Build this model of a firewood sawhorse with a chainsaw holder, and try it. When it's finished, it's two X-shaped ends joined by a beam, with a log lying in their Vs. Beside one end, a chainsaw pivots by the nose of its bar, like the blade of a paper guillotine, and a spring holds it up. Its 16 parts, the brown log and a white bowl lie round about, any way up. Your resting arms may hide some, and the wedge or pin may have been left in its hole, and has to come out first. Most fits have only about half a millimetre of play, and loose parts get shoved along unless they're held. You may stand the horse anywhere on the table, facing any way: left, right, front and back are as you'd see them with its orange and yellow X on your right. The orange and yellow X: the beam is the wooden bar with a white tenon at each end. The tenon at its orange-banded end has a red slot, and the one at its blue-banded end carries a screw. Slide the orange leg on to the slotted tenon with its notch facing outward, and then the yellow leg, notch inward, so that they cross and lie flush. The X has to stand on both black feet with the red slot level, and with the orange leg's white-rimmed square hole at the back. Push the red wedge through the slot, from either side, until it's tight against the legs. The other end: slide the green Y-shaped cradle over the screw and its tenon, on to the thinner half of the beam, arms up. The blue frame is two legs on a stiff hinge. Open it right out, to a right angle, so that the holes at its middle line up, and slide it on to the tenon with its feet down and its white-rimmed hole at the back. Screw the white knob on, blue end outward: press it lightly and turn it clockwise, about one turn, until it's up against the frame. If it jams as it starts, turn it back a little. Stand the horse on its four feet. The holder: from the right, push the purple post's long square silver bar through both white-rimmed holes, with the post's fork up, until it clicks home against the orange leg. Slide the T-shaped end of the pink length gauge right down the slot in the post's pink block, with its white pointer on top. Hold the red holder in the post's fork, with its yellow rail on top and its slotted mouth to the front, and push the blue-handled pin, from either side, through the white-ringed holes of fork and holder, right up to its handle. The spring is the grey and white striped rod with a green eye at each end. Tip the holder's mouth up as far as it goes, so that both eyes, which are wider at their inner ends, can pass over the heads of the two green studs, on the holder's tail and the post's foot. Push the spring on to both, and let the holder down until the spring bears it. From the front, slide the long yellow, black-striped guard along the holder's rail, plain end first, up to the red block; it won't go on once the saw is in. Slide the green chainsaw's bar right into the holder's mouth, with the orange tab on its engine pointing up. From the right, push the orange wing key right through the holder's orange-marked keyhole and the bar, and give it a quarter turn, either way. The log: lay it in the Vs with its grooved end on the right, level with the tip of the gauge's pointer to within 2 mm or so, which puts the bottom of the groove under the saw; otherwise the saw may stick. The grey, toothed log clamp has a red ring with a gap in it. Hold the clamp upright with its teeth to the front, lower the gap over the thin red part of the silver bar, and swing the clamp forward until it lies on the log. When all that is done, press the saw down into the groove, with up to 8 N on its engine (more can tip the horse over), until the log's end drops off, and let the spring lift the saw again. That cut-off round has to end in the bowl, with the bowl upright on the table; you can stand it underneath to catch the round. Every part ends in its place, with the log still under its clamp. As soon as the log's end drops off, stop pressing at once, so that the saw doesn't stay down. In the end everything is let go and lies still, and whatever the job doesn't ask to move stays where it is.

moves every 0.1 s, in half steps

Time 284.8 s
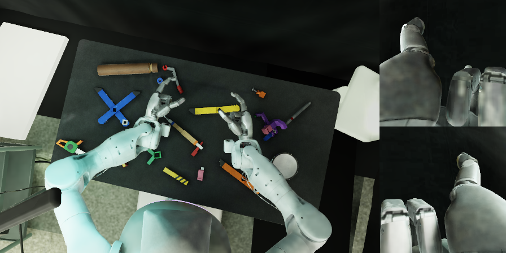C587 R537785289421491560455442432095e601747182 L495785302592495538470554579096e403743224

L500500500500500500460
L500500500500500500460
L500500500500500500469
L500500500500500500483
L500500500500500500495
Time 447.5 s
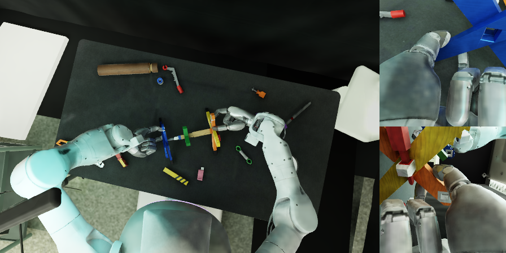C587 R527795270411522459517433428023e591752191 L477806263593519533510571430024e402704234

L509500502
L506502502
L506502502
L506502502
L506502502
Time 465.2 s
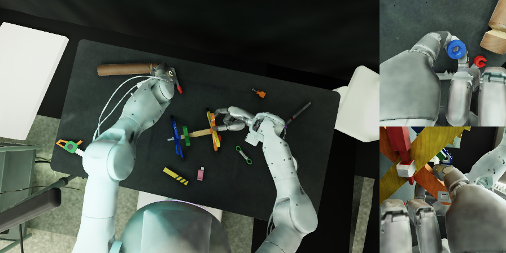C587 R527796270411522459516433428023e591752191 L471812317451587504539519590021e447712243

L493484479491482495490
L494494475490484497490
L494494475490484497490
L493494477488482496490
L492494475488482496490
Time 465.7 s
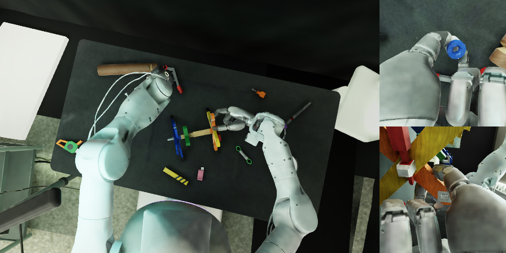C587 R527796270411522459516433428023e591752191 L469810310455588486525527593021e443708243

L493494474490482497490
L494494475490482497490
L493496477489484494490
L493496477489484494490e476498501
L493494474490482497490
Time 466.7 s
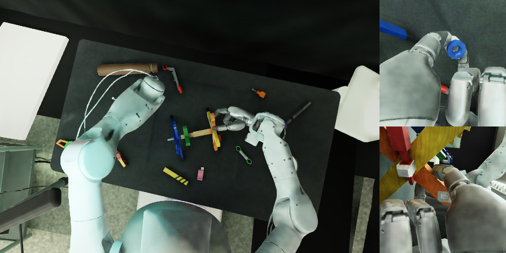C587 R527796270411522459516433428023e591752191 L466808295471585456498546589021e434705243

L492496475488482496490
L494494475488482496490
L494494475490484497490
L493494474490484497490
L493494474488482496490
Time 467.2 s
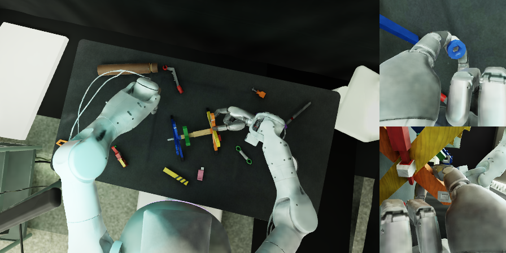C587 R527796270411522459516433428023e591752191 L465807289482581444487555583021e429704243

L493496477488482496490
L493496477490482497490
L493496474490482497490e491484498
L493494474488482496490e494482498
L496494476489484494490
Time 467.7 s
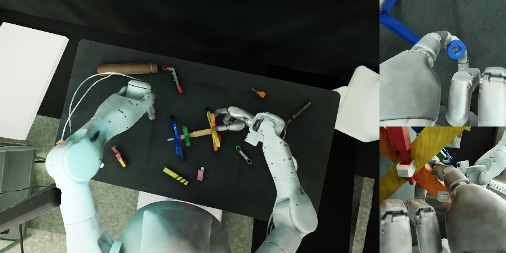C587 R527796270411522459516433428023e591752191 L463805281496574433476564573021e426702242

L494494475488482496490
L494494475487480494490
L496494473485480493490e497486497
L496496473485478493490e503484500
L500494477485478493490
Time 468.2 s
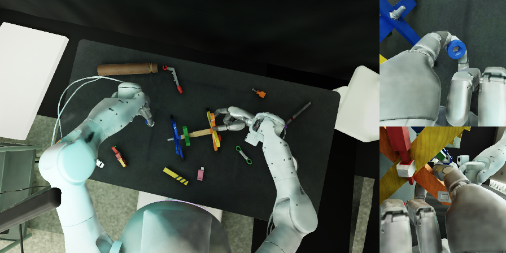C587 R527796270411522459516433428023e591752191 L462804273516563424467576557021e423700241

L500494474482476491490
L503494474480474489490
L502496476479474491490e503496500
L503496477478474490490e509494502
L508494481479474488490
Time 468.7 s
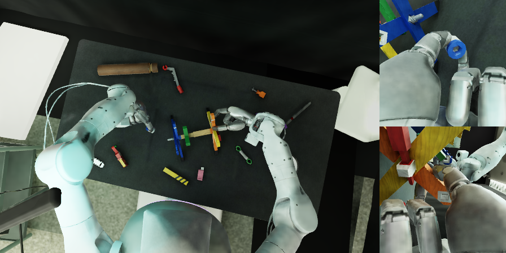C587 R527796270411522459516433428023e591752191 L463803267538547420464587534021e421700241

L508494481479472488490
L507496482479472488490
L510496485478474485490e506506502
L511496486478474485490e512506504
L514496488480476487490
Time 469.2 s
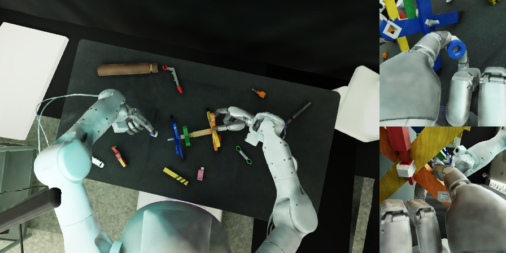C587 R527796270411522459516433428023e591752191 L467801262566522428472596504021e419703241

L513496487477474487490
L512496489477474487490
L512496489478476485490e502512501
L506498492488486490490e512502504
L508498493489488494490
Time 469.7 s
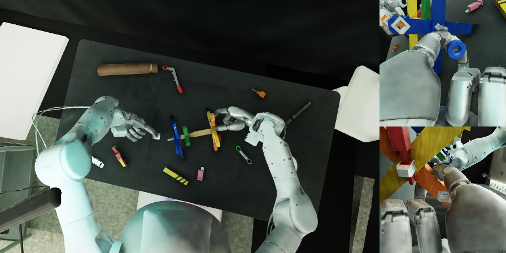C587 R527796270411522459516433428023e591752191 L470800259580502441485597482021e417707241

L511496493485482490490
L506498492486484492490
L508498493488486493490
L508498493489486491490
L505498494489486491490
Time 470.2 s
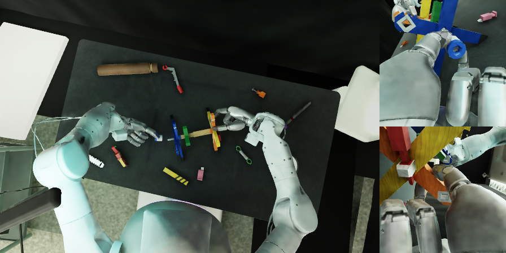C587 R527796270411522459516433428023e591752191 L472800258588489454496595469021e415710240

L505498497489488494490e504504501
L507498495491490495490e506502502
L507498495492490494490
L505498497491488492490
L505498497489488494490
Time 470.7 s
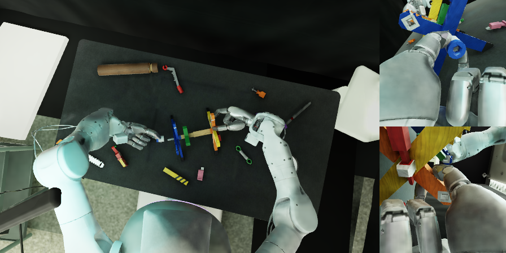C587 R527796270411522459516433428023e591752191 L474799256591479465506592461021e414711239

L504498495491490495490
L505498494492490494490
L507498495492490494490
L505498497491490495490
L505498497489490494490
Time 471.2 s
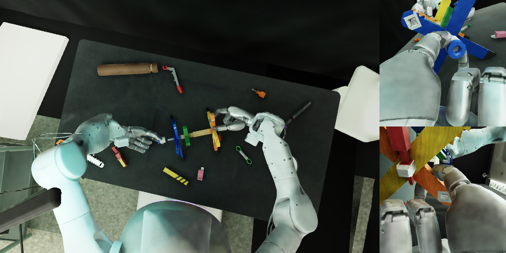C587 R527796270411522459516433428023e591752191 L475799255593472476514588454021e412713239

L505498497491490492490
L503500497495494496490
hold
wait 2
L502502501
L503504500
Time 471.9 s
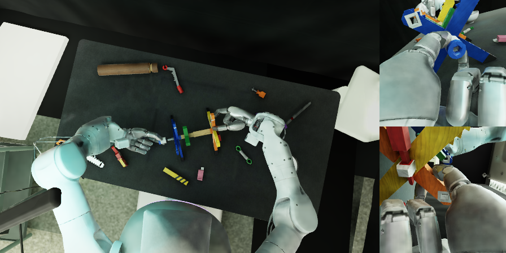C587 R527796270411522459516433428023e591752191 L476799255593469480518586452021e411714238

L504506498501498498490
L503506500
hold
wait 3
L503500500
L506500499500502500490
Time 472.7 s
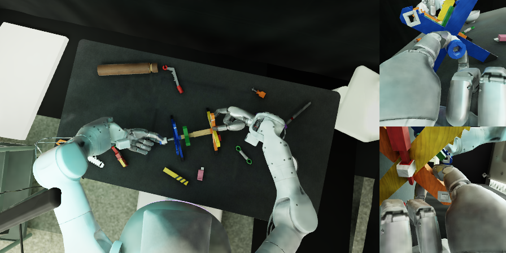C587 R527796270411522459516433428023e591752191 L477800255593469480519586453021e412715238

L507500501
L506500502
L506500502
L509500502
L509502502
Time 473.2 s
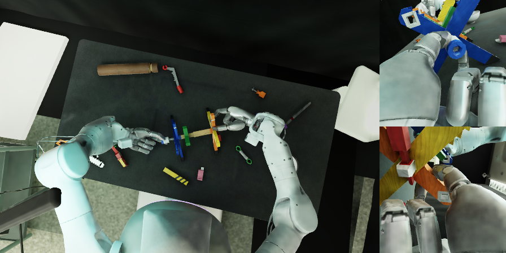C587 R527796270411522459516433428023e591752191 L479800255593469480519586453021e413715239

L507502501
L507500501
L506500502
L506500502
L507500501
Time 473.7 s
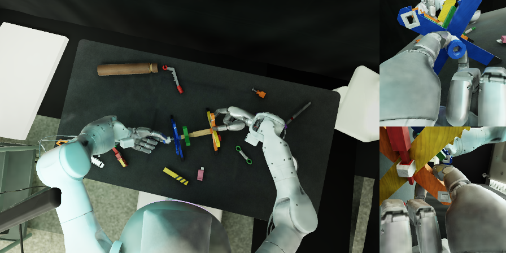C587 R527796270411522459516433428023e591752191 L481800255593469480519586453021e414716239

L509500502
L509500502
L507502501
L506500502
hold
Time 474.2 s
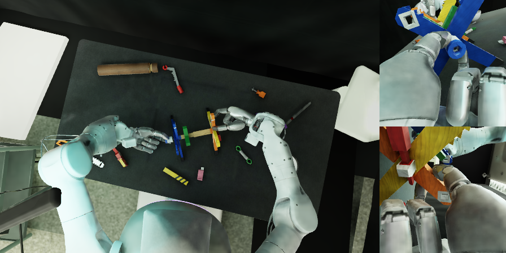C587 R527796270411522459516433428023e591752191 L482800256593469480519586453021e415716239

hold
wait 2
L500500500516500503490
L500500500529500505490
L500500500533500506490
L500500500533500506490
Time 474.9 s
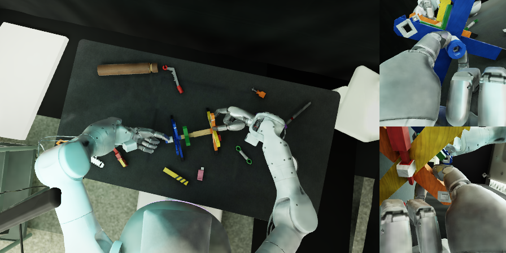C587 R527796270411522459516433428023e591752191 L483800256594477474515595472021e414711240

L500500500533500506490
L500500500533500506490
L500498500533500506490e484482495
L500498500533500506490e484482495
L500500500533500506490
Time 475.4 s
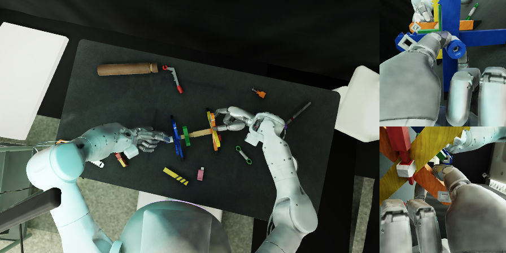C587 R527796270411522459516433428023e591752191 L483800256595491469509600501020e412706239

L500500500532500508490
L500498500532500508490
L500498500533500506490
L500500500533500506490
L500500500533502506490
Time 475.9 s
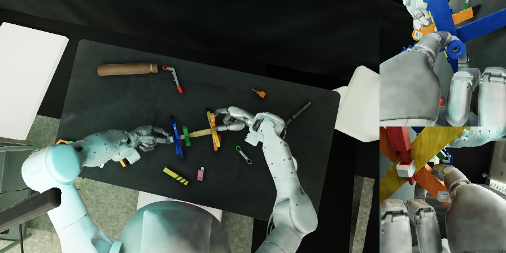C587 R527796270411522459516433428023e591752191 L483800256595508469502595533020e411702238

L500500500533502506490e470504486
L500500500533500506490e460510483
L499500502533498506490
L500500500533500506490
L501500498533502506490e473514486
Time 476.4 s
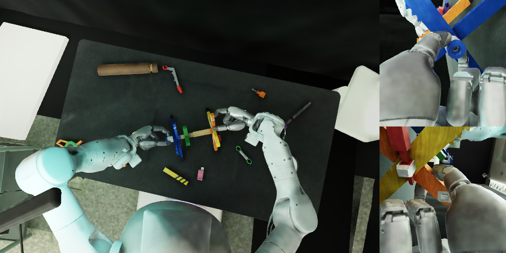C587 R527796270411522459517433428023e591752191 L483801256593526475496577564020e406704236

L500500500533500506490e465520482
L497500500533498506490
L498500499533500506490
L501500498533502506490e479522488
L501500498533502506490e473528483
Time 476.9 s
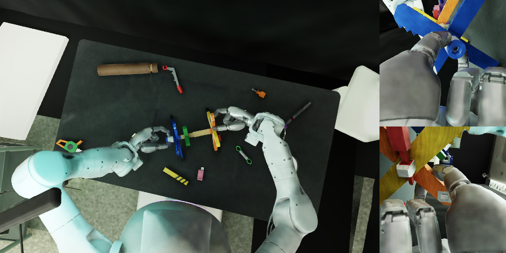C587 R527796270411522459517433428023e591752191 L483801256591539485492551585020e400709233

L500500500533500506490
L500500500533500506490
L501500498533500506490
L501500498533500506490e484530487
L500500497533500506490e480532484
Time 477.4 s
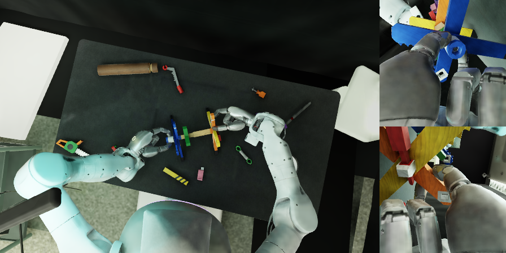C587 R527796270411522459517433428023e591752191 L483801256588547499490521597020e398715231

L498500499533500506490
L500502500517500504490
hold
hold
hold
L500498500515502504490
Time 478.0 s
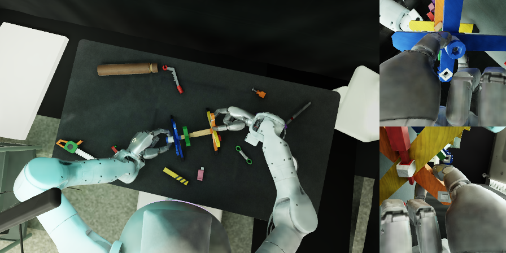C587 R527796270411522459516433428023e591752191 L483801257587549505490507599020e392722225

L500500500529502505490
L496502499532500505490e453572424
L497502497531498507490e470560435
L498502499531498507490
L500502500531500507490
